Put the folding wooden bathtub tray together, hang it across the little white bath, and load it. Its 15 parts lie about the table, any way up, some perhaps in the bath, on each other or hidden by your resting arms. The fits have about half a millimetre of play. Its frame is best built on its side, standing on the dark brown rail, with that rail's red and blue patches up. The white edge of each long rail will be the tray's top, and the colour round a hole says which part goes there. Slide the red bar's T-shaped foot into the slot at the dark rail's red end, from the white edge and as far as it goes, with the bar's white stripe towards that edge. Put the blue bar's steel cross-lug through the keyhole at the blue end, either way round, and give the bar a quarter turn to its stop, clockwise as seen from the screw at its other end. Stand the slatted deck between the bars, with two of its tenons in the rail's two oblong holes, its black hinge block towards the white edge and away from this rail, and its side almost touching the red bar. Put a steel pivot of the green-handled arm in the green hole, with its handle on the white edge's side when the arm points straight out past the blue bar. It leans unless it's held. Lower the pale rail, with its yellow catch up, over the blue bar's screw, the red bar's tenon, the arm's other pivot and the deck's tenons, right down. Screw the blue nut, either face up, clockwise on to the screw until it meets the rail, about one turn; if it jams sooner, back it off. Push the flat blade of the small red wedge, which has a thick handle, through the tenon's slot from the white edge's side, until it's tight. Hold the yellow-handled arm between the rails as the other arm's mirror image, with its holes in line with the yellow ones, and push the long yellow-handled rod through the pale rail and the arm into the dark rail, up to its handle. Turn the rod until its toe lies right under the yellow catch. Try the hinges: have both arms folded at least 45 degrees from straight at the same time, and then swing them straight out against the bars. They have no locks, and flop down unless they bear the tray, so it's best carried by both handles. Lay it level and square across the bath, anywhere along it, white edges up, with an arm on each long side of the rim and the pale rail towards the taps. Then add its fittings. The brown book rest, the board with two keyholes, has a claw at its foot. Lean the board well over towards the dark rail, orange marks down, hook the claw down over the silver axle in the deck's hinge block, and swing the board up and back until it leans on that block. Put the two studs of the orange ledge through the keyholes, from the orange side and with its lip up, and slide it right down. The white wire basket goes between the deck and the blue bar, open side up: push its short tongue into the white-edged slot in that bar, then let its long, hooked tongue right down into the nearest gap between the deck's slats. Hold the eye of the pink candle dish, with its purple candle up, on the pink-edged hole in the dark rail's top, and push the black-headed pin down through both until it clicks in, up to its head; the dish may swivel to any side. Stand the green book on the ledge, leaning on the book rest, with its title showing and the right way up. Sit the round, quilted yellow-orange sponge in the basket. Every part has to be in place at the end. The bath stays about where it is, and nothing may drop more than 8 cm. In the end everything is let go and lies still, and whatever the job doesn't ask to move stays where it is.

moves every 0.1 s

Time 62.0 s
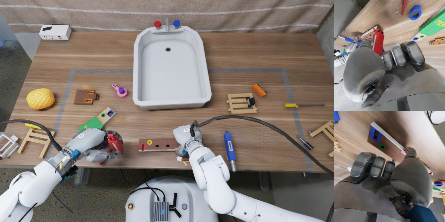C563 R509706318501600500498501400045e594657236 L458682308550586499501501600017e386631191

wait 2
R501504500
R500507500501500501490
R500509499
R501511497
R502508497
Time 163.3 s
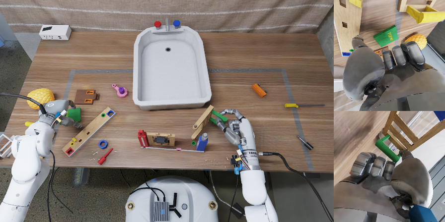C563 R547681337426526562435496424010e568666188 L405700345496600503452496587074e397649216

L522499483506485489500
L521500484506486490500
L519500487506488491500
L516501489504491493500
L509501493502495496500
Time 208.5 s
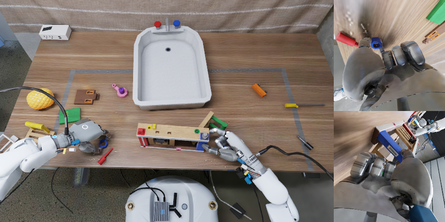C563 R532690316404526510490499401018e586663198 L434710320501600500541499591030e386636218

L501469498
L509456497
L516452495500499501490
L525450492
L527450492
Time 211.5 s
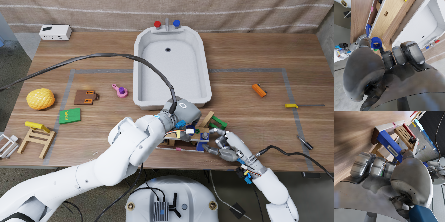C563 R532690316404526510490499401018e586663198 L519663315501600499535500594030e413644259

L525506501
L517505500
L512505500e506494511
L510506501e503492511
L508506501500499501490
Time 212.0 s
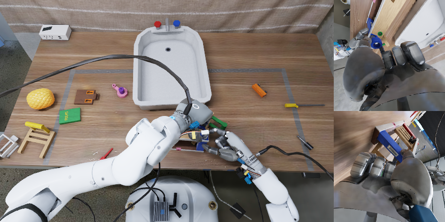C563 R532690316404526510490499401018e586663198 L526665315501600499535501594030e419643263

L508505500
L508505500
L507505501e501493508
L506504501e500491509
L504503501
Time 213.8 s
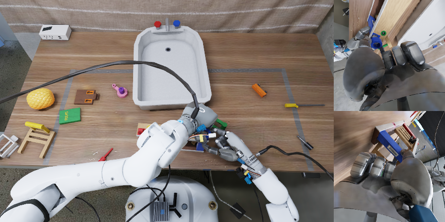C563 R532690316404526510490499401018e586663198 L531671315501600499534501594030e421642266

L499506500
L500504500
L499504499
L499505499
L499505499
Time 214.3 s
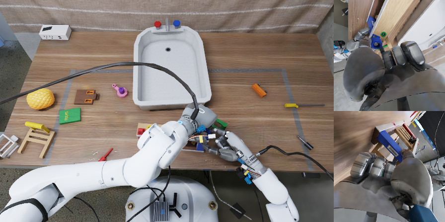C563 R532690316404526510490499401018e586663198 L531672316501600499534500594030e420641266

L500506499
L499507499
L499507498
L500500500500500500490
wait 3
L500501500500507500490
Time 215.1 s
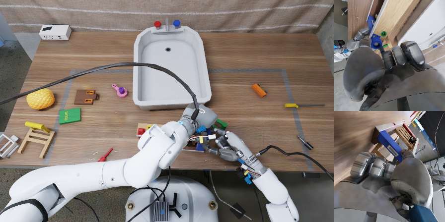C563 R532690316404526510489498401018e586663198 L531672316501600500535500594030e420641266

L499501500500515499490
L497501501500518499490
L497501501499518499490
L497501502499518500490
L497501502500518500490
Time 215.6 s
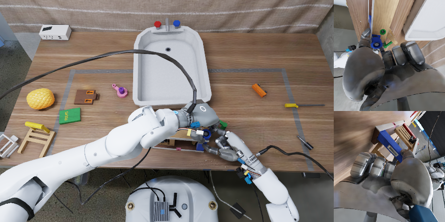C563 R532690316404526510489499401018e586663198 L531673315502600498561500579030e412635266

L498500502501518500490
L498500503500517500490
L499499503500518500490
L499500503500518500490
L499500503501518500490
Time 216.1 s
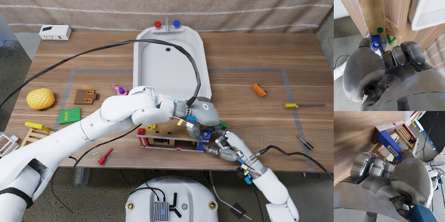C563 R532690316404526510490499401018e586663198 L531673315502600498585499553030e414627273

L500500504501518500490
L500500504500517500490
L500500504500517500490
L500499504500518500490
L500499504500518500490
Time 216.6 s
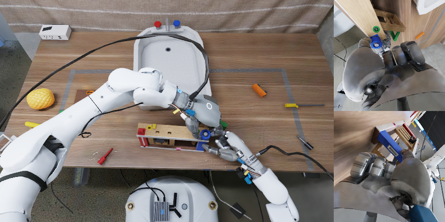C563 R532690316404526510490499401018e586663198 L531674315502600497598499522030e427620282

L500499504500517500490
L501499504500517500490
L501499504500517500490
L501498504500517500490
L501496504499509499490
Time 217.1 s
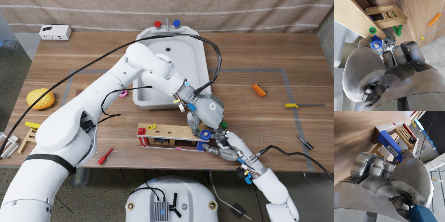C563 R533690316404526510489498401018e586663198 L531675316502600496600498494030e448609289

L499495503500504500490e518475506
L499496503
L500499502
hold
hold
hold
L501499502
L501499502
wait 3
L500499501500500500522
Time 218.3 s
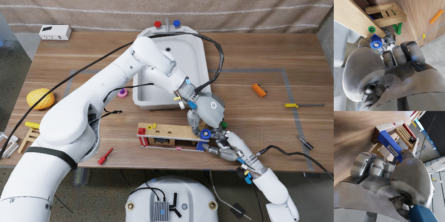C563 R533690316404526510489498401018e586663198 L531674316501600496600498491030e451604290

L500499500500500500522
L500499500500500500519
L499501498
L499500498501489501500
L499499498502477503500
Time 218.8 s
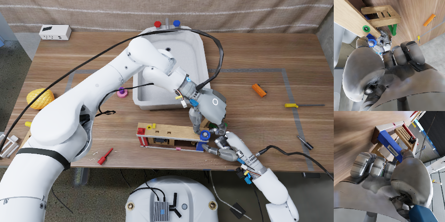C563 R532690315404526510490499401018e586663198 L532672319502600499600498501047e444604290

L493502491501472504500e411506481
L494503483500471504500e424505476
L496502482501470504500e438507474
L498501483501471504500e454512475
L501500482501473502500
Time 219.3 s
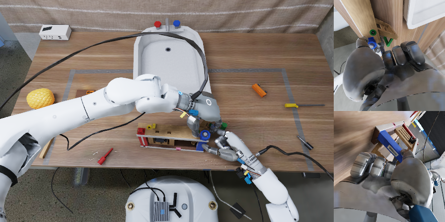C563 R532690315404526510490499401018e586663198 L530672320494600503586503552047e415608282

L503498485502474501500
L503500488502475502500
L504501488501475502500
L505503488501475502500
L505505487501475502500
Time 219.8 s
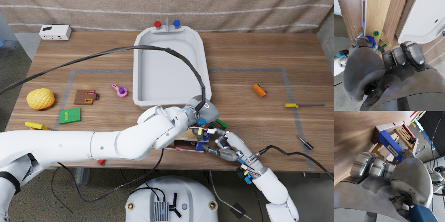C563 R532690316404526510490499401018e586663198 L529672319488599504550502587047e416615280

L506506487501475502500
L506507487501475502500e550509517
L505506490501486502500e533505510
L503507492499497501500
L499503499
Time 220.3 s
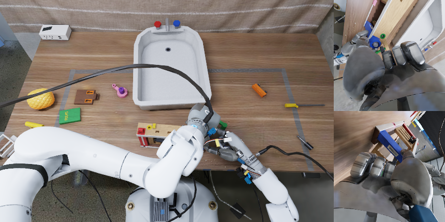C563 R532690316404526510490498401018e586663198 L530673316485599502524502597047e430618284

hold
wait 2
L501503500
L502506500
L501505499500500500460
L501503498500501500460
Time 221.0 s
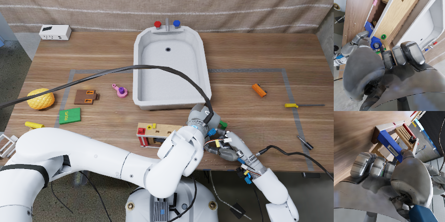C563 R532690316404526510489499401018e586663198 L531675316485599502525502597032e430619284

L500501500500500500471
L500500500500500500471
L500500500500500500471
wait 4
L500501500501508499490
L500501501502516497490
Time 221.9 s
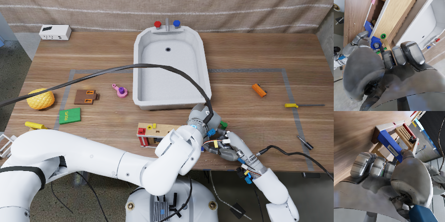C563 R533690316404526510489498401018e586663198 L531675316485599504529501596032e428620283

L498501501502519496490
L498500501502519495490
L498500502501519497490
L498500502500519499490
L498500502500519500490
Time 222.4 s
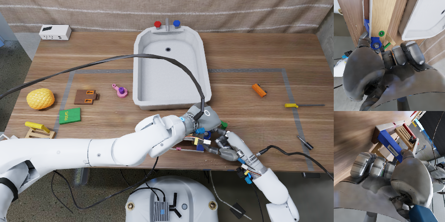C563 R533690316404526510489499401018e586663198 L531675316494599510563496577032e411618276

L498500503500519500490
L499501503500520500490e496491501
L499501503500520500490e501492504
L499500504500519500490
L499501504500519500490
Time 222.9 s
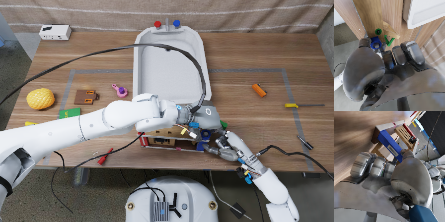C563 R533690316404526510489499401018e586663198 L531675316498599511585496553032e410613278

L500501503500519500490
L500501504500519500490
L500501504500519500490
L500501504501519500490
L501501504501519500490
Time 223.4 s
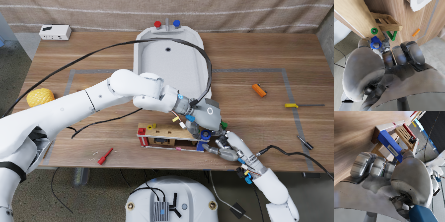C563 R533690316404526510489499401018e586663198 L531675316503599511598495520032e420608284

L501501504500519500490
L501501504500519500490
L502501504500518500490
L502500504500518501490
L502500504500518501490
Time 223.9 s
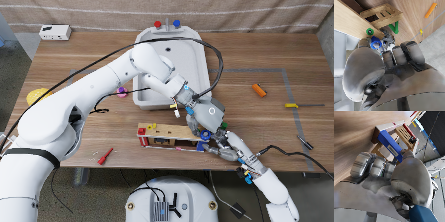C563 R533690316404526510489499401018e586663198 L531675316508599509598494481031e443602291

L502500504500510500490
L502500503e515493501
L502501503
L502501503
L502500503
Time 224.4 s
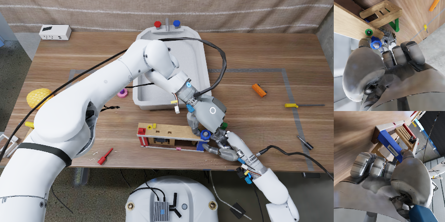C563 R533690316404526510489499401018e586663198 L531675316508599507597494475031e451599291

L502500503
L502501503
L502501503
L501500502501500500521
L500499500500500500521
L500499500500500500518
R502500501 L500500500
R502500501 L500499500501488501500
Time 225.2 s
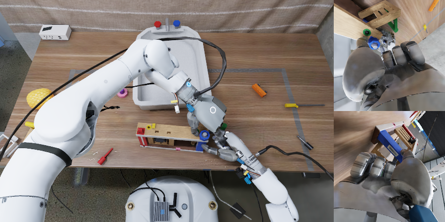C563 R532690315404526509490499401018e586663198 L531675317508599508597494477046e448600291

R502500501 L499498500501476503500
R502500501 L496498497501468503500e416508485
R502500502 L494499492500464504500e417506479
R502500502 L492501485498465505500e431508475
R502500501 L495502483498467504500e450513475
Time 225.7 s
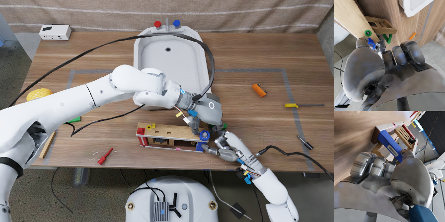C563 R532690315404526509490499401018e586663198 L530674320497599513595499530047e420604285

R502500501 L499502484499471502500
R502500501 L503499487500473501500
R502500501 L503500489501473502500
R502500502 L503501489501472502500
R502500501 L504502489500472501500
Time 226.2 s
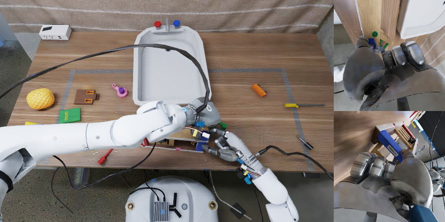C563 R532690315404526509490499401018e586663198 L529674320486598511566501575047e414611280

R502500501 L506504487500473501500
L506505487500473502500e537523510
L506506487499473502500e548516514
L507506488498485500500
L504505493499497500500
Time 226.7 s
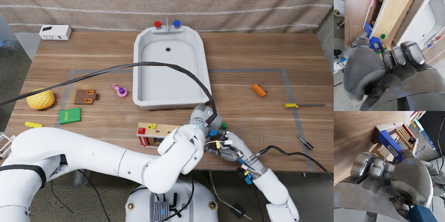C563 R532690315404526510490498401018e586663198 L531675316481598505532502595047e429618284

hold
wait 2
L500500500
L501501500
L501501500500500500460
L501500500500500500460
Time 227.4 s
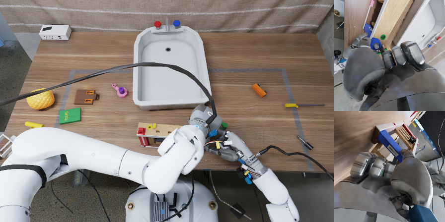C563 R533690316404526510489499401018e586663198 L530676316481598505532502595033e429618284

L500500500500500500471
L500500500500500500471
L500500500500500500471
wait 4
L500500501500508499490
L500500501500516499490
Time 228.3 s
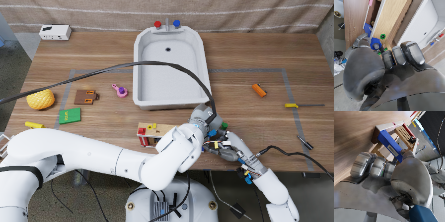C563 R533690316404526510489498401018e586663198 L531676316481598506536502593033e427618283

L499500502499519498490
L498500502499519498490
L498500502500519498490
L499500503500519499490
L499500503500520500490
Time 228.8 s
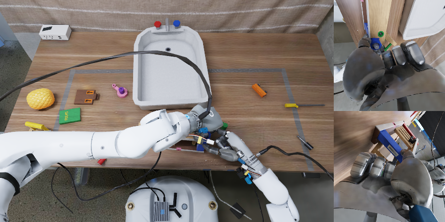C563 R533690316404526510489498401018e586663198 L531676316487599511569501572033e414615279

L499500503500520500490
L499500503500519500490
L499500504500519500490
L500500504500519500490
L500500504500519500490e512495508
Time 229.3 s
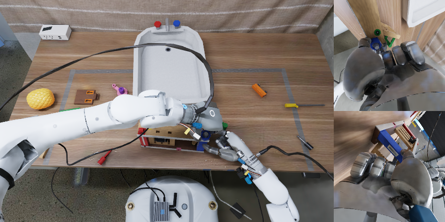C563 R533690316404526510489499401018e586663198 L531676316492599515590501543033e414608282

L500500504500519500490e515496510
L501500504500519500490
L501500504500519500490
L501500504500519500490
L501500504500519500490
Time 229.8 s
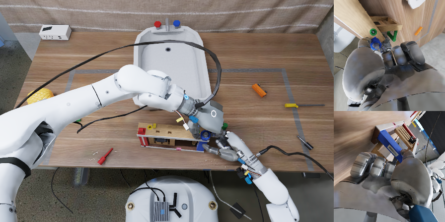C563 R533690316404526510489499401018e586663198 L531676317498599516600500509032e426605287

L502500504500519500490
L502500504500519500490
L502500504500518500490
L502500504500518500490
L503500504500518500490
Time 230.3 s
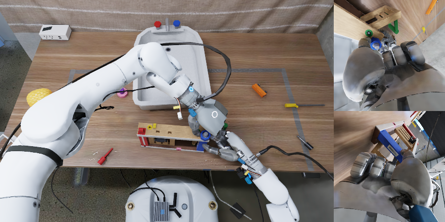C563 R533690316404526510489498401018e586663198 L531676317505599516596499473032e445600291

L503500504500510500490
L503500504e510491501
L502500503
L502501503
L502500503
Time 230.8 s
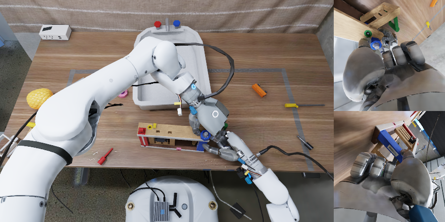C563 R533690316404526510489498401018e586663198 L531676317505599514595499467032e452597291

L502500503
L502500503
L502500503
L501500502501500500520
L500499500500500500520
L500499500500500500517
hold
L499499499501489501500
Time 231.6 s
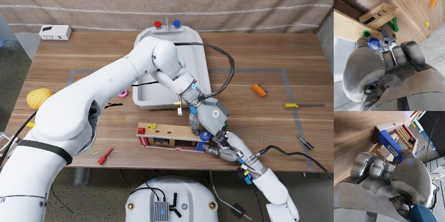C563 R532690315404526510490499401018e586663198 L531676317505599515595500469046e450597291

L499498499502477501500
L497498498502470501500e425508490
L496498494501467502500e426506484
L492501490501469503500e438508481
L496502487501473502500
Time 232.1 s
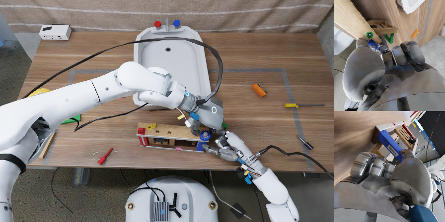C563 R532690315404526510490499401018e586663198 L530675320493598520598503520047e423601287

L502501487501474501500
L503500489501474500500
L503501489501475500500
L503502490502474500500
L504502490502474500500
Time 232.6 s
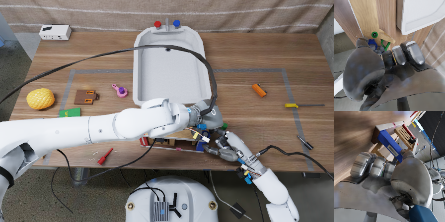C563 R532690315404526510490499401018e586663198 L529675319482597519577502564047e414609281

L504504489501474500500
L504504488499486500500e512521499
L505503489498497499500e505513498
L502501496
L501500498
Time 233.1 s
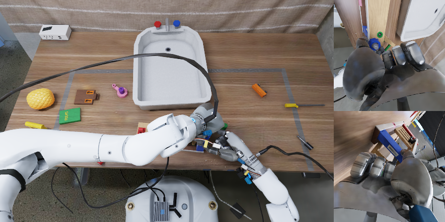C563 R532690315404526510490499401018e586663198 L530676317479597515564502577047e417615281

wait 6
L501501500
L502502499
L501502499500500500460
L500501500500500501460
L500501500500500501473
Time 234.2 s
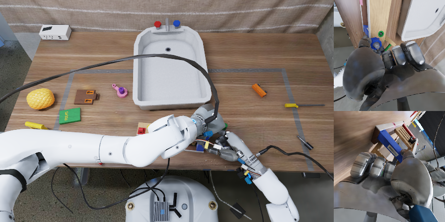C563 R532690315404526510490498401018e586663198 L531676316479597515564502577030e418615281

L500501500500500500473
L500501500500501500473
hold
hold
hold
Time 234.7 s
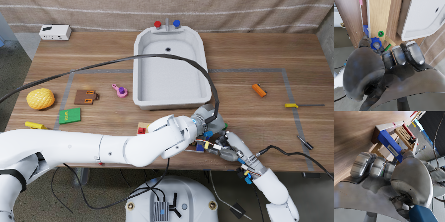C563 R532690315404526510490498401018e586663198 L531676316479597515564502576030e418615281

hold
L500501500500507500490
L500500501500515500490
L499500501500518500490
L499500502500518500490
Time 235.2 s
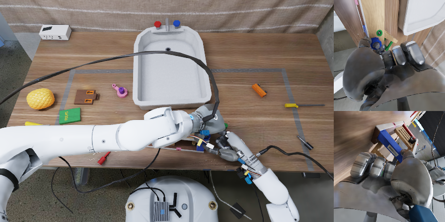C563 R533690316404526510489499401018e586663198 L531676316483597519579501562030e414611281

L499500502500518500490
L499500502500518500490
L499500502500518500490
L500501502500518500490
L500501502500518500490
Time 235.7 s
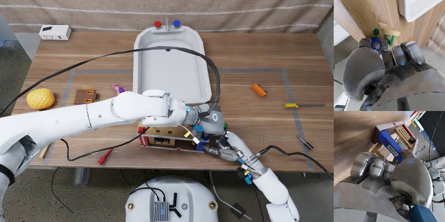C563 R533690316404526510489499401018e586663198 L531676316490597523593501536030e415606283

L500501502501518500490
L500501502501518500490
L500500500500500500490
L500500500500500500490
L500500499500503499490
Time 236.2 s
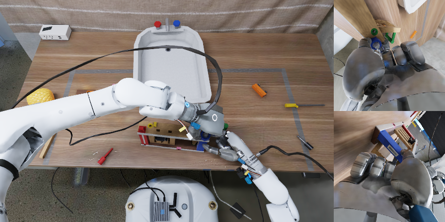C563 R533690316404526510489499401018e586663198 L531676316495597524598500520030e418604285

hold
hold
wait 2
R499500500500500500521 L501500500501500501522
R499500500500500500521 L501500500500500500522
R499500500500500500515 L500500500500500500518
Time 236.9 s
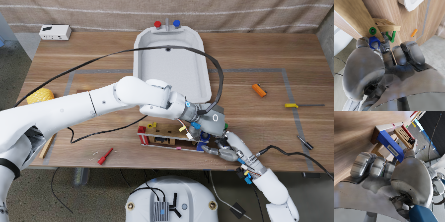C563 R532690315404526510490499401032e586663198 L531676316496597525598500517044e419603285

hold
L498501501
L498501501
L498501501
R514497500 L498487498
R527493500 L498474493
R530486501500500495505 L489471490504504500500
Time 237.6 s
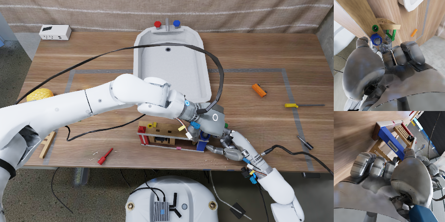C563 R538688315404526510490498401035e589661197 L529671314495597525599501517046e416601284

R524480501499500490505 L478477489507507500500
R519475500499500490500 L472484488507507500500
R513475500499500489507 L471491488506506500500
R507477500499500488507 L468498489505506500500
R504475501500499487500 L466502489504506500500
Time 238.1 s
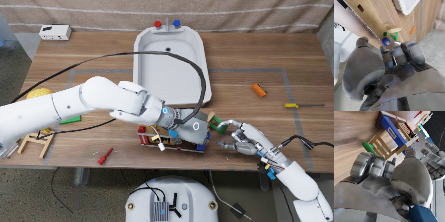C563 R544678316409541509489497401043e598655192 L516667310497594534600500507046e405597278

R503482500500500491500 L479501493503503500500e483506485
R500485500500500491507 L479504493502503500500e484508484
R497486501499500489507 L474508491503504499500
R496480502499499488500 L466510491503504500500
R497486500500499492500 L479506492
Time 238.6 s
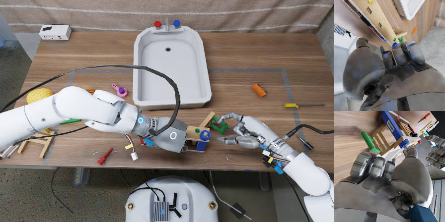C563 R543669317419558507489497401049e605649191 L500670307499592540600501500046e394599268

R494489500500499492506 L479507494502502500500
R491492501499500489506 L473510494503503500500
R487487502499499488500 L466514491502503500500
R490488501500499492500 L480508493
R487491501500499492507 L479509494501502500496
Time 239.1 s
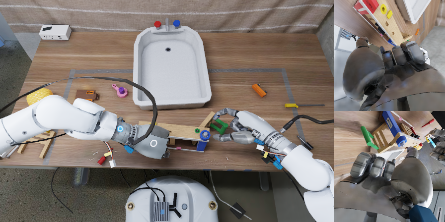C563 R540666318429571506488496401056e610646195 L487675305501590544600501496046e387599259

R483495501499499489507 L474511494502503500500
R477493501500498488500 L467515493502503500500
R483493501501498492500 L480509494
R479496500500499492506 L479510494501501500500
R476500501499500489506 L474513494502502500500
